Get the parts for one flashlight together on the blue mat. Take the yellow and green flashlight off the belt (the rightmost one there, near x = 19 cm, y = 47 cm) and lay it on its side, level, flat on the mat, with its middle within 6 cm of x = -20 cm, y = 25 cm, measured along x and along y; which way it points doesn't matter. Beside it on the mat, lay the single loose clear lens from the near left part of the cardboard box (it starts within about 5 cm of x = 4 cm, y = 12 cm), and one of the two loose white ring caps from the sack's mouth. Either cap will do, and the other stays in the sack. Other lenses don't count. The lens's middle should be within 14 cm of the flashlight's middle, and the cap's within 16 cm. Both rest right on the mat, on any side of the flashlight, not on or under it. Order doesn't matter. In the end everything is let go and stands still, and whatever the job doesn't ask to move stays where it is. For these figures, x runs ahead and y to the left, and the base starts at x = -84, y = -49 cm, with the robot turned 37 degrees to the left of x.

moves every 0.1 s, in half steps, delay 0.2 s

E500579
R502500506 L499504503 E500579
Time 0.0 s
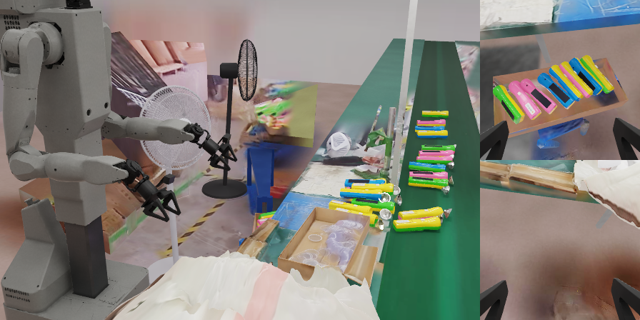C520 R444699634572560465468484407089e304671693 L493702770577561481466514407089e347672813 E500546

R502498506 L499504503 E500534
R501498504
hold
R489496504498492505482 L503500497501498502482
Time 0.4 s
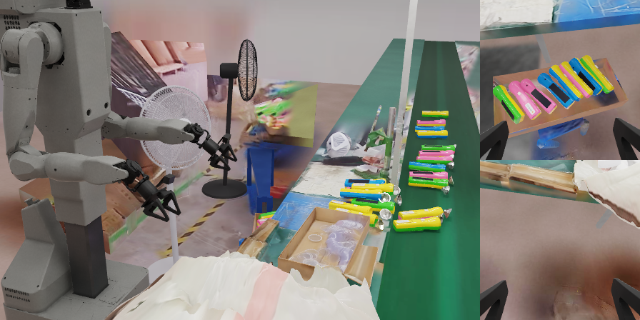C520 R444699634572560465468484407089e304671692 L493702770577561481466514407089e347672813 E500560

R478494504495482510482 L506498494499498503482
R454488497490470519493 L513494489498496505492
R435484491485462524500 L518492485498494505500
R424480489484454527500e415448352 L523490477498492507500
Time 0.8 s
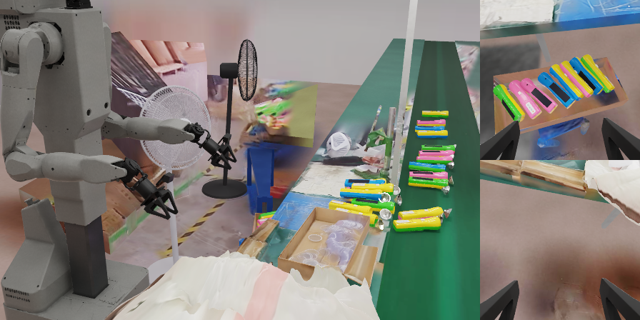C520 R442699637572563471477482404070e300670687 L493702770576562482467514407070e348672812 E500560

R417478494482448532500e414430331 L526490472499492509500
R407478502481440537500e414408314 L533488467497490510500
R397476503481434541500e416384301 L536484464495488510500
R386474501478426544500e419360287 L539484460496488512500
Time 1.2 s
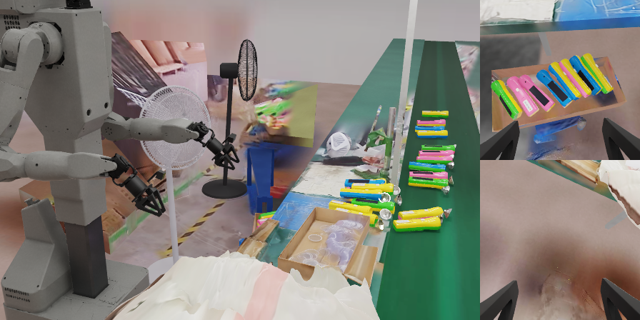C520 R434696636569570481499475403071e290665669 L497701766574566486471512405071e353671805 E500560

R375472500475420549500e426334276 L537484455496490512500
R363470503473414554500e434310271 L539484456496488512500
R350468503472408557500e443290270 L538484459494488513500e564484483
R339466503469402562500e454270272 L537484455494488513500e593484562
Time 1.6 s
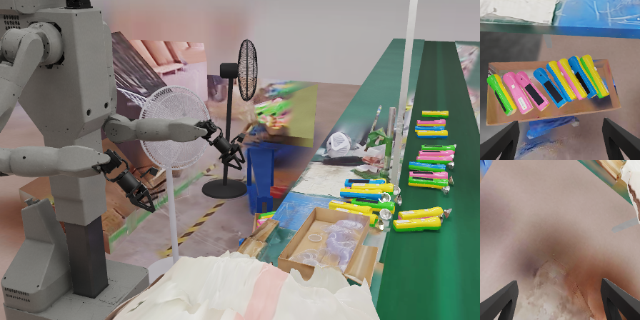C520 R426693637563577491523470407071e283655651 L504699760569572492479509403071e362669794 E500560

R329464502469396567500e465254279 L540484464498490513500
R317462500466390570500e475244288 L552488496504484516500e605470549
R308460497465386574500e484238302 L555482487502484516500e598466513
R298458494462382577500e494238317 L552474473500488513500e579466484
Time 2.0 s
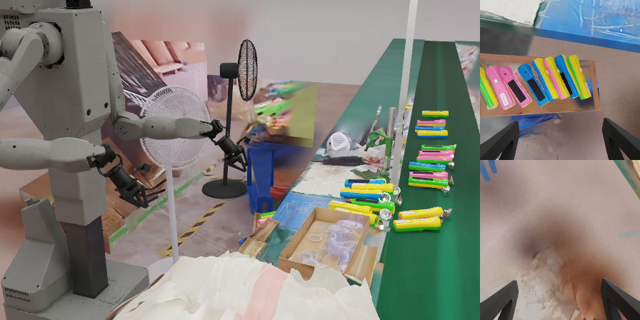C520 R416691639553585501551469420071e279640633 L509699751561579494488502401071e376666794 E500560

R293454487460380578500e500244334 L542474470498492507500
R287452481459380581500e503256354 L525486470498494507500
R283452476457380581500e504272375 L514500474499494509500
R300454470459392574500e504300399 L510502481498496507500
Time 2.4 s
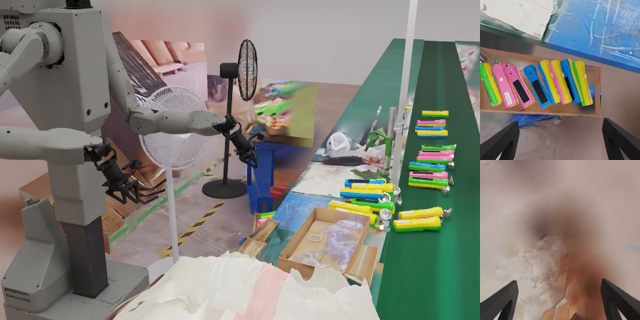C520 R406689642540591508575473440071e278626621 L518694748557582499495502400071e389661794 E500560

R321454465462406567500e501330421 L510496486
R359460462470430551500e500368442 L506496494
R404468464477454536500e500406464 L504496499
R452478473485478518500e500446481
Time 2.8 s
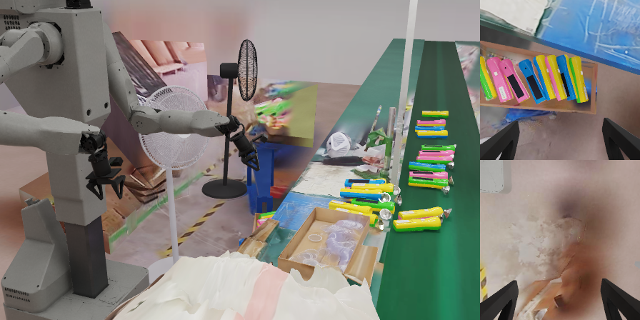C520 R387685643512599507597489478071e278608610 L519695744554584499497501400071e392659790 E500560

R493486488496496501500
R507496502
hold
hold
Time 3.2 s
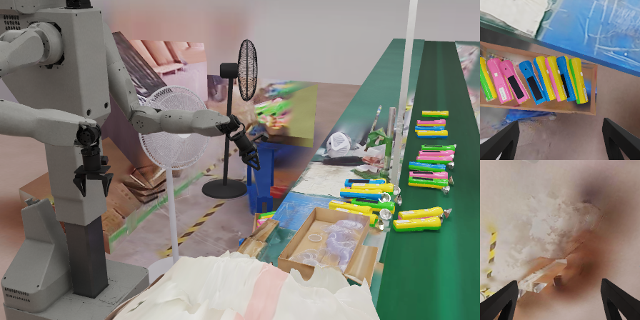C520 R378681639500600500600499493071e279597606 L520694745554584499497501400071e393659790 E500560

hold
B505500499
B510499499
B515499500
B518498500
B519498500
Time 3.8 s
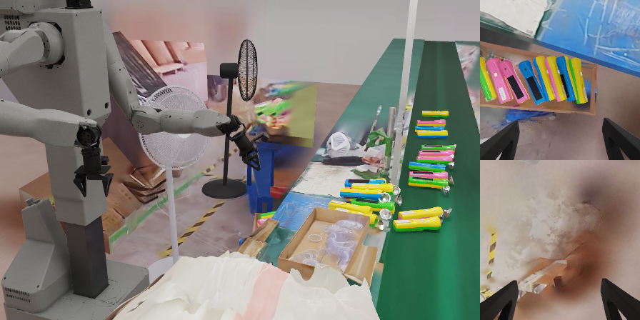C520 R379682639500600500600500493071e280597606 L520695744553585499497501400071e393659789 E500560

B519497500
B519497500
B519497500
B520497500
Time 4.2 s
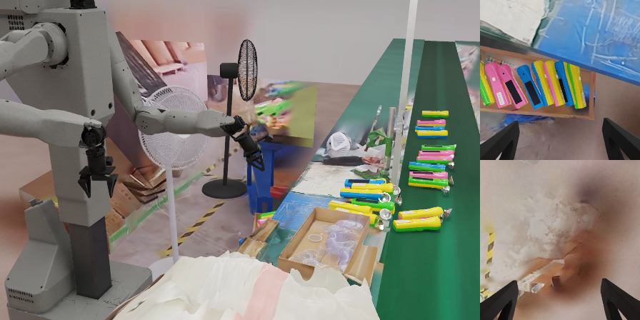C520 R383682637500600500600500493071e284597604 L525695742553585499497501400071e398659788 E500560

B520497500
B520497500
B520497500
B519497500
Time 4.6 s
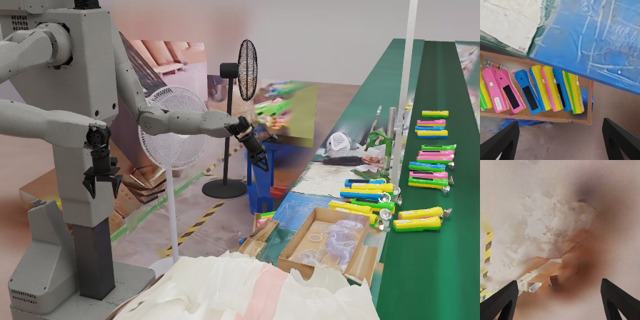C520 R387682635500600500600500493071e288597602 L529695740553585499497501400071e402659786 E500560

B519496500
B519496500
B519496500
B520497500
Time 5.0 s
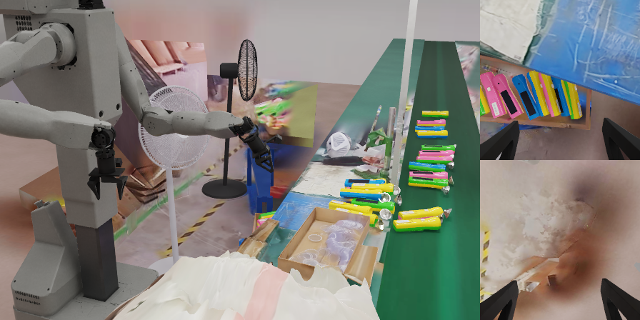C520 R392682633500600500600500493071e293597600 L534695738553585499497501400071e407659784 E500560

B520497500
B520497500
B520497500
B519497500
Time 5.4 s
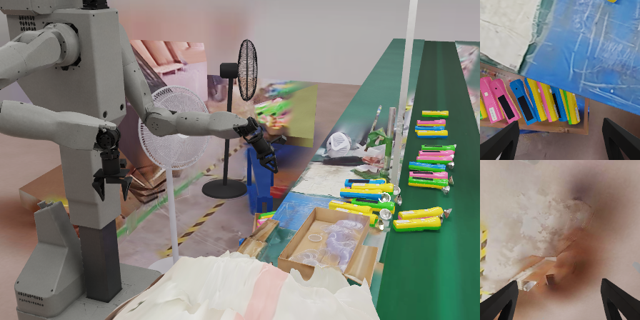C520 R396682631500600500600500493071e297597598 L538695736553585499497501400071e411659781 E500560

B519497500
B519496500
B519496500
B520496500
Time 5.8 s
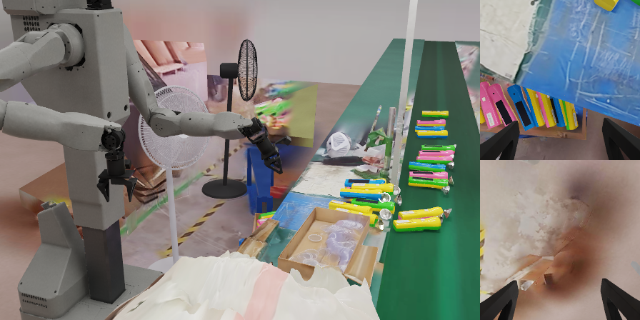C520 R401682629500600500600500493071e302597596 L542695734553585499497501400071e415659779 E500560

B520497500
B520497500
B520497500
B519497500
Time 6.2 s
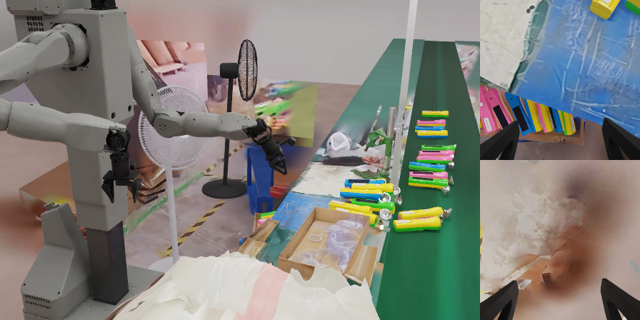C520 R405682627500600500600500493071e306597593 L547695732553585499497501400071e420659777 E500560

B519497500
B519496500
B519496500
B520496500
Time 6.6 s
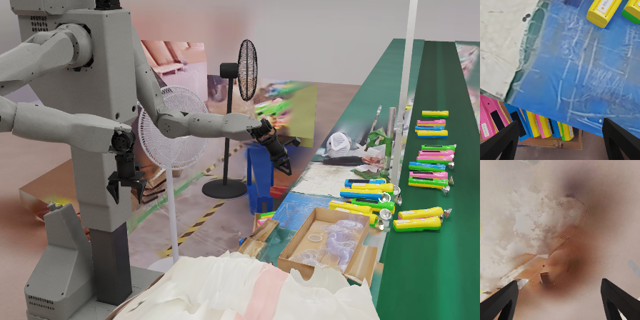C520 R410682624500600500600500493071e311597591 L552695730553585499497501400071e425659775 E500560

B520497500
B520497500
B520497500
B519497500
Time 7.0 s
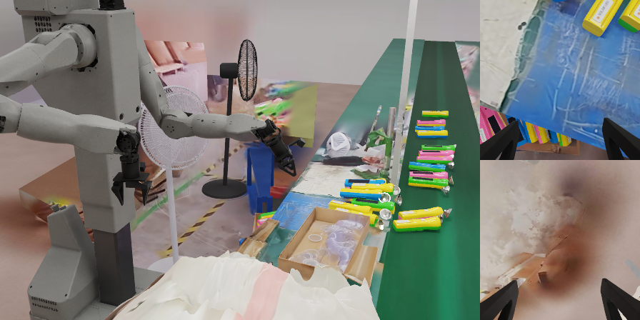C520 R414682622500600500600500493071e315597589 L556695728553585499497501400071e429659773 E500560

B519497500
B519497500
B519496500
B520496500
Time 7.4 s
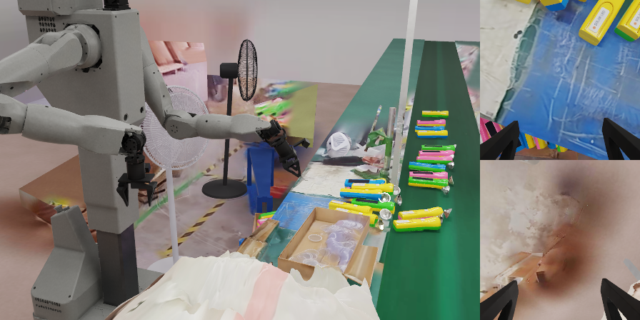C520 R418682620500600500600500493071e319597587 L560695726553585499497501400071e433659771 E500560

B520496500
B520497500
B520497500
B519497500
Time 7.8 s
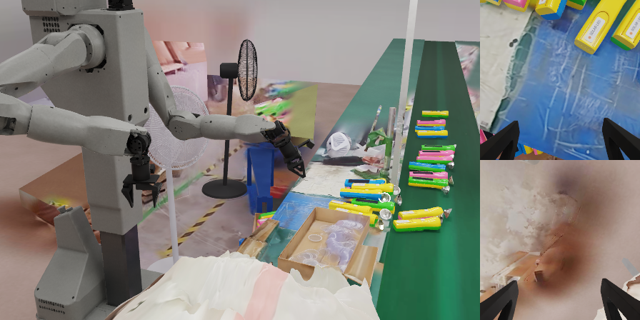C520 R423682618500600500600500493071e324597585 L565695724553585499497501400071e438659769 E500560

B519497500
B519497500
B519497500
B520496500
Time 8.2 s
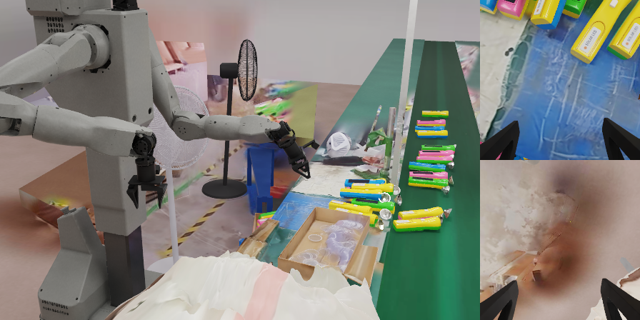C520 R427682616500600500600500493071e328597583 L569695722553585499497501400071e442659767 E500560

B520496500
B520496500
B520497500
B519497500
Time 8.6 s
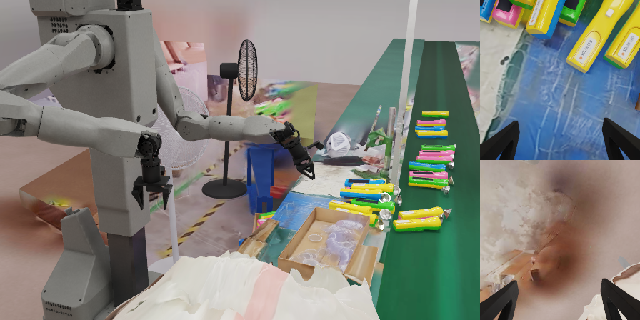C520 R432682614500600500600500493071e333597581 L573695719553585499497501400071e446659765 E500560

B519497500
B519497500
B519497500
B520497500
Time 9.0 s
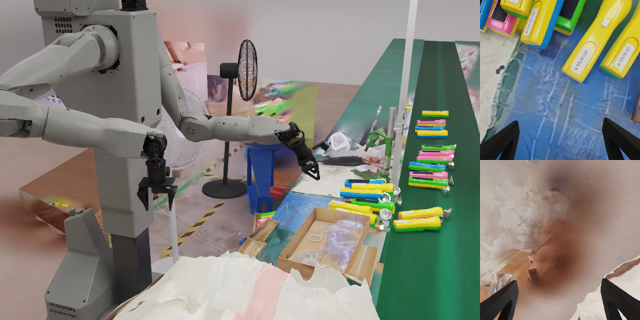C520 R436682612500600500600500493071e337597579 L578695717553585499497501400071e451659763 E500560

B520496500
B520496501
B520496500
B519497500
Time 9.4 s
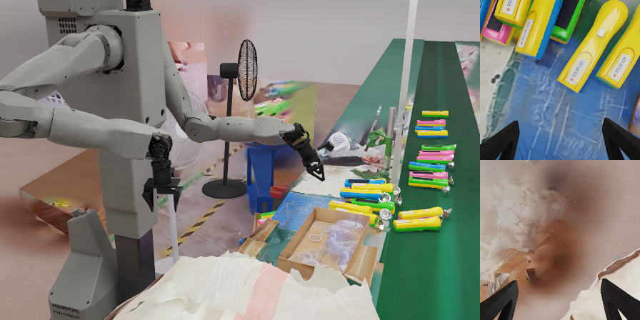C520 R441682610500600500600500493071e341597577 L582695715553585499497501400071e455659761 E500560

B519497500
B519497500
B519497500
B520496500
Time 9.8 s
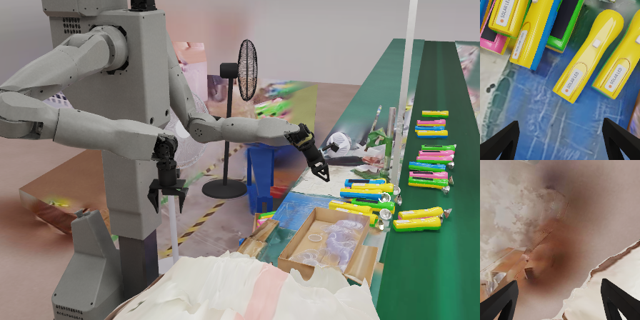C520 R445682608500600500600500493071e346597575 L587695713553585499497501400071e460659758 E500560

B520496500
B520496500
B520497500
B519497500
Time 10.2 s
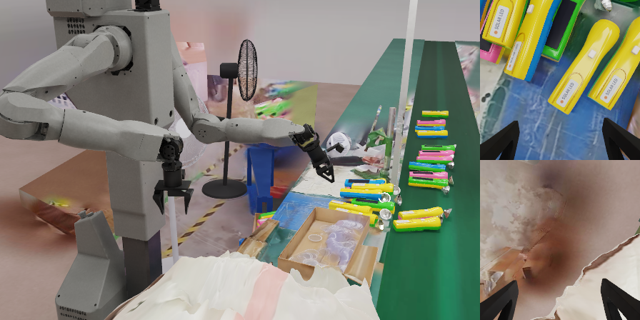C520 R449682606500600500600500493071e350597573 L591695711553585499497501400071e464659756 E500560

B519497500
B519497500
B519497500
B520497500
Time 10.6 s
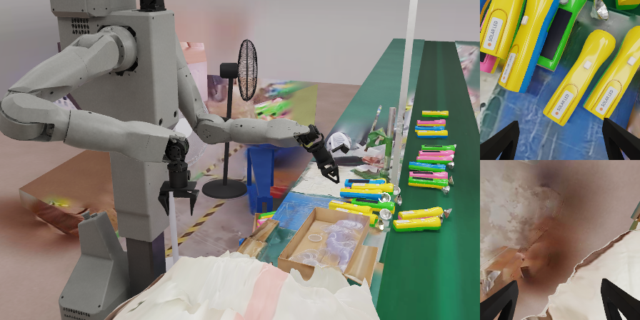C520 R454682604500600500600500493071e355597571 L596695709553585499497501400071e469659754 E500560

B520497500
B520496500
B520496500
B519496500
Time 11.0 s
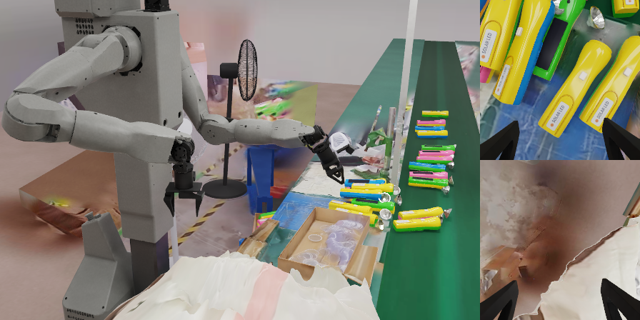C520 R458682602500600500600500493071e359597568 L600695707553585499497501400071e473659752 E500560

B519497500
B519497500
B519497500
B520497500
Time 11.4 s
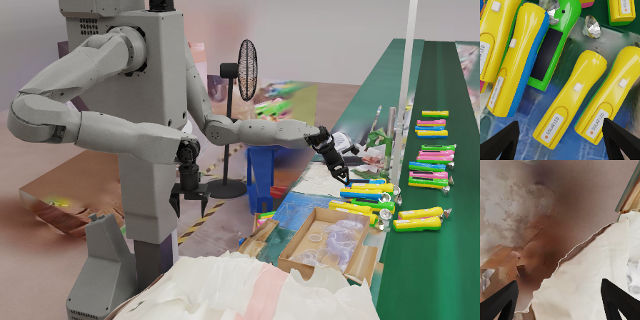C520 R463682599500600500600500493071e364597566 L604695705553585499497501400071e477659750 E500560

B520496500
B520496500
B520496500
B519497500
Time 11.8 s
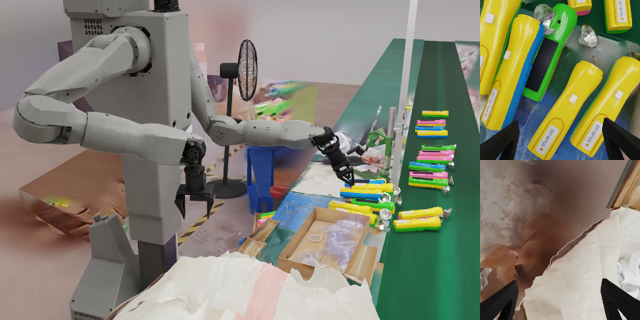C520 R467682597500600500600500493071e368597564 L609695703553585499497501400071e482658748 E500560

B519497500
B519497500
B519497500
B520497500
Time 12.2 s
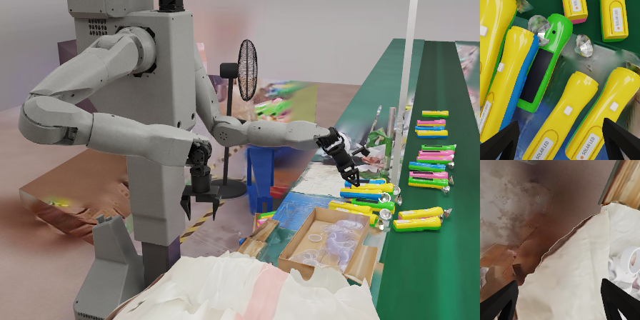C520 R472682595500600500600500493071e372597562 L613695701553585499497501400071e486658746 E500560

B520497500
B520497500
B520496500
B519496500
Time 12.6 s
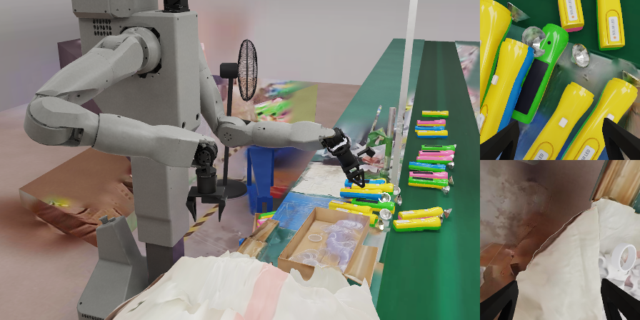C520 R476682593500600500600500493071e377597560 L618695699553585499497501400071e491658744 E500560

B519496500
B519497500
B519497500
B520497500
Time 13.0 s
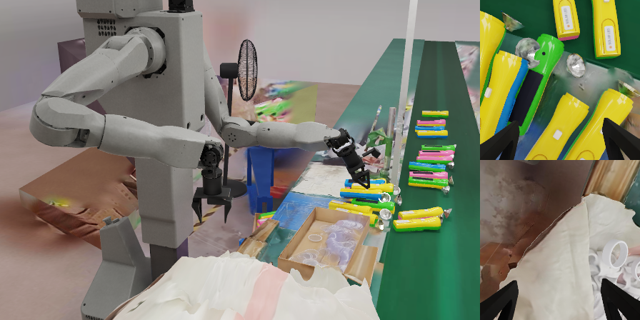C520 R481682591500600500600500493071e382597558 L623695696553585499497501400071e496658741 E500560

B520497500
B520497501
B520496500
B519496500
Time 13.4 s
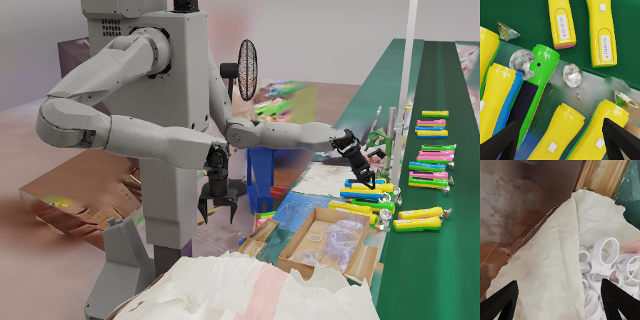C520 R485682589500600500600500493071e386597556 L627695694553585499497501400071e500658740 E500560

B519496500
B519497500
B519497500
B520497500
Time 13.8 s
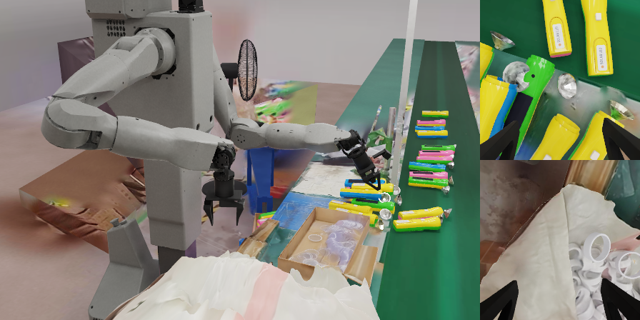C520 R490682587500600500600500493071e391597553 L632695692553585499497501400071e505658737 E500560

B520497500
B520497500
B520497500
B519496500
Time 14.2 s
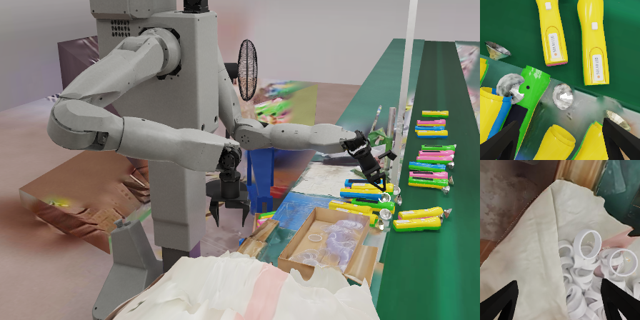C520 R494682585500600500600500493071e395597552 L636695690553585499497501400071e508658735 E500560

B519496500
B519496500
B519497500
B520497500
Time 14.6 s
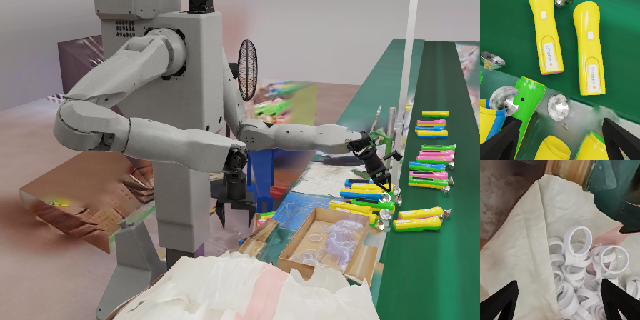C520 R498682583500600500600500493071e399597550 L640695688553585499497501400071e513658733 E500560

B520497500
B520497500
B520497500
B519497500
